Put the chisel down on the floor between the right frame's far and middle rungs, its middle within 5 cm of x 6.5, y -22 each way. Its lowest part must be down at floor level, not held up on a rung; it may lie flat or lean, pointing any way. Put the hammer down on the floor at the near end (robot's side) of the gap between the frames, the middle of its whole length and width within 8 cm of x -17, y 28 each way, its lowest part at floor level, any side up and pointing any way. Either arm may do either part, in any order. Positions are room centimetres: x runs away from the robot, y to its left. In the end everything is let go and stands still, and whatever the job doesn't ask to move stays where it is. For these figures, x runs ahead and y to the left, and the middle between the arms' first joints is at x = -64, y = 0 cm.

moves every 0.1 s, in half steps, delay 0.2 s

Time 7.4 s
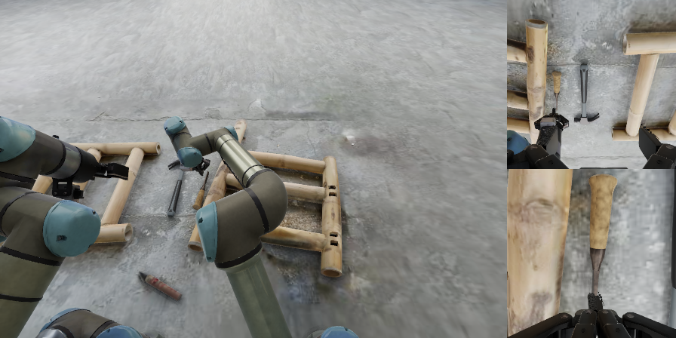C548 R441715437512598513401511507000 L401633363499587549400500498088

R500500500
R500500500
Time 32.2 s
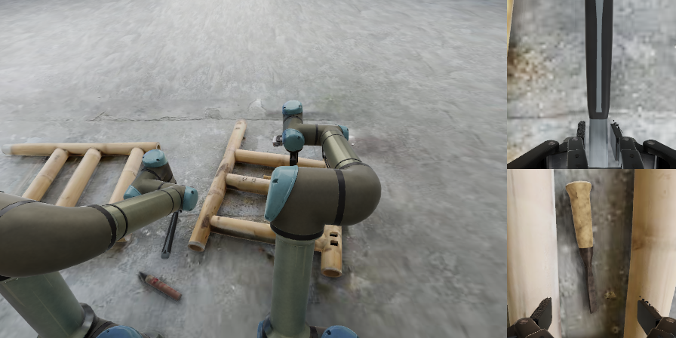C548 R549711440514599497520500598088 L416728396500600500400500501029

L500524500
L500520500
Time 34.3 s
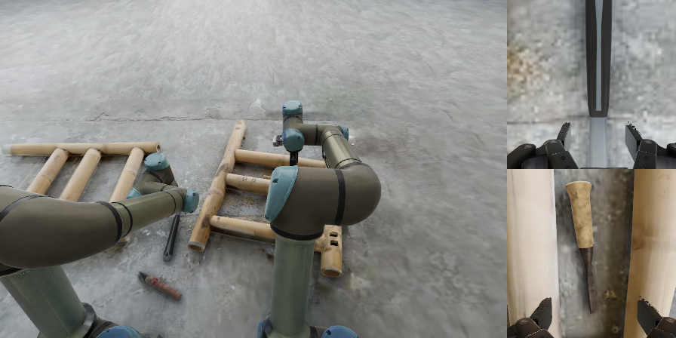C548 R549711440514599497520500598088 L416732396500600499400500501069

L500468502
L500468500
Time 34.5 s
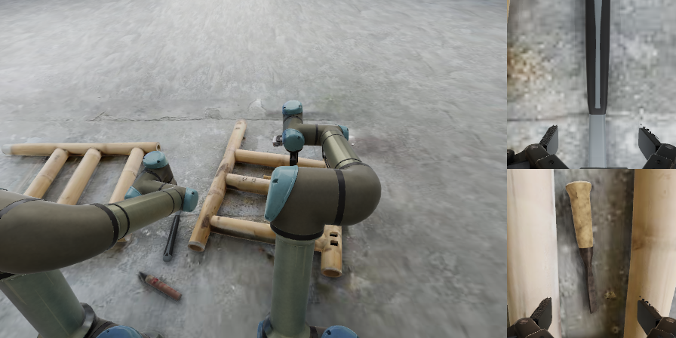C548 R549711440514599497520500598088 L416729396500600500400500501087

L500466500
L500468500
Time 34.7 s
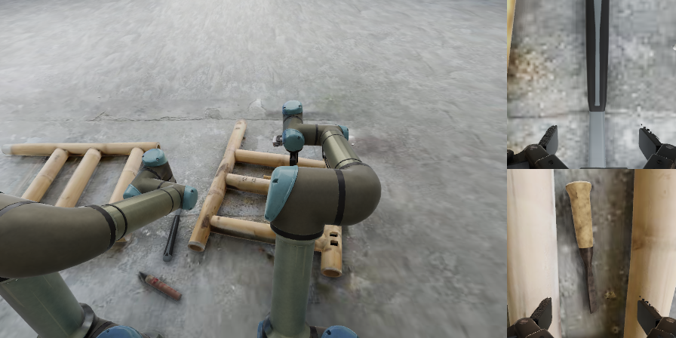C548 R549711440514599497520500598088 L416727396500600500400500501088

L500468502
L500468502
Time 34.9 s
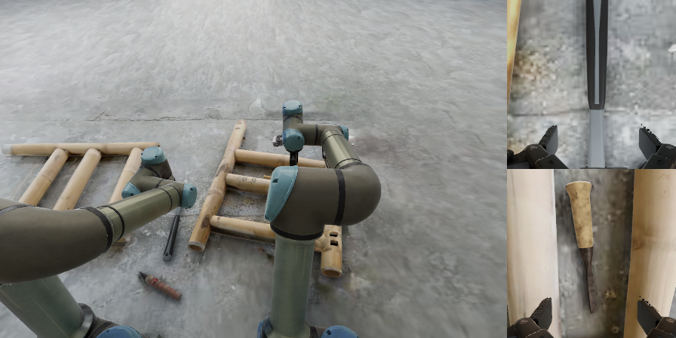C548 R549711440514599497520500598088 L416724396500600500400500501088

L500468502
L500478500
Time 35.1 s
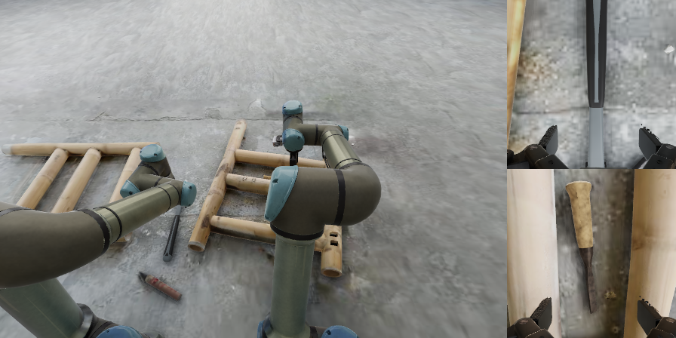C548 R549711440514599497520500598088 L416721396500600500400500501088

L500490500
hold
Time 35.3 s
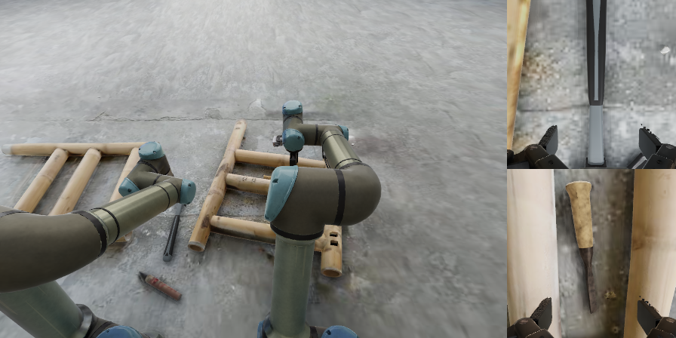C548 R549711440514599497520500598088 L416719396500600500400500501088

hold
hold
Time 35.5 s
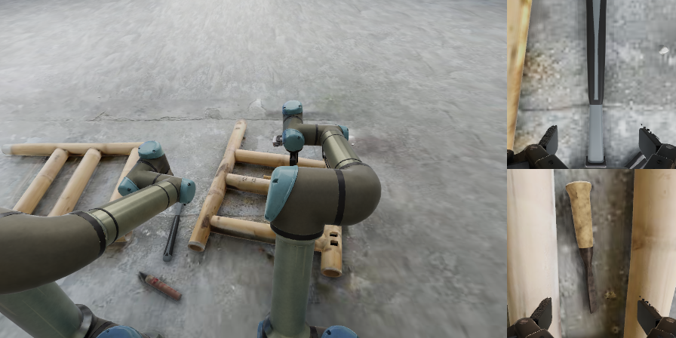C548 R549711440514599497520500598088 L416718396500600500400500501088

hold
hold
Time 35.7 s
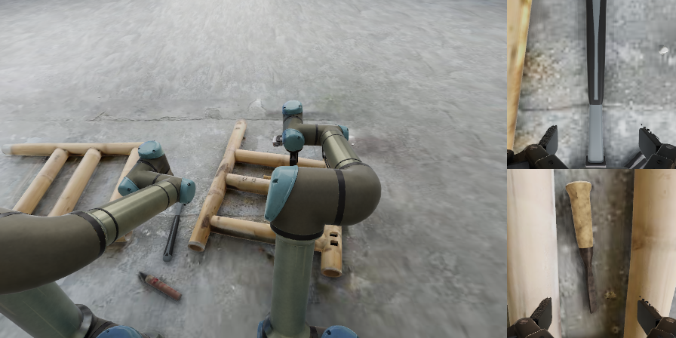C548 R549711440514599497520500598088 L416718396500600500400500501088

hold
hold
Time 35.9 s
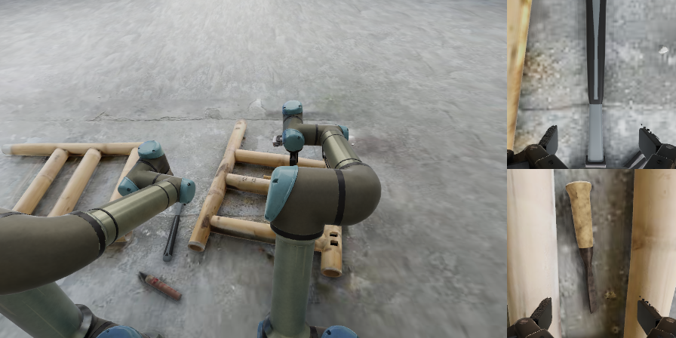C548 R549711440514599497520500598088 L416718396500600500400500501088

hold
hold
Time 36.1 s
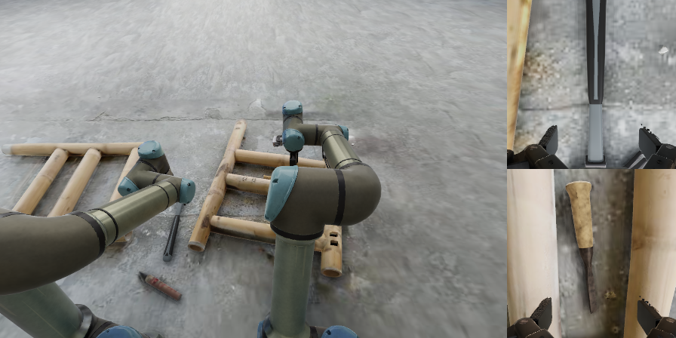C548 R549711440514599497520500598088 L416718396500600500400500501088

hold
hold
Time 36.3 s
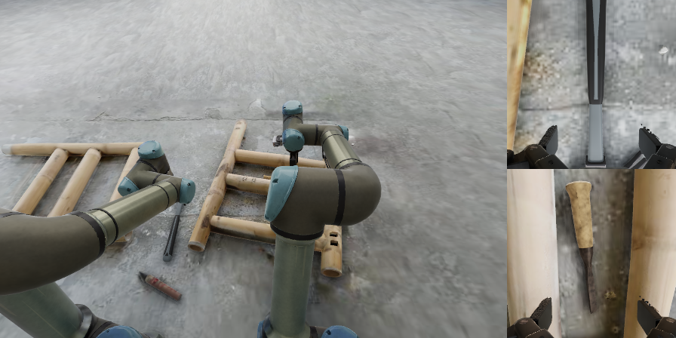C548 R549711440514599497520500598088 L416718396500600500400500501088

hold
hold
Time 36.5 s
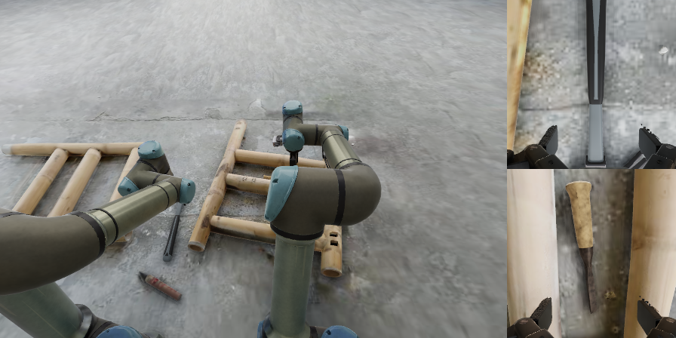C548 R549711440514599497520500598088 L416718396500600500400500501088

done
